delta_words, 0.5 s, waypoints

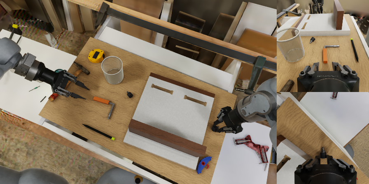R 290 764 157, -18 98 -8, 35 -1 -94, 18. L -207 739 288, 78 58 -22, -30 4 -95, 38. Camera 1161, 0 93 37, 100 0 0

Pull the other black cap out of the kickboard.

R left 1 down 2 near 1 tipaway 0 open 12 L right 20 down 15 near 7 tipaway 0 close 9
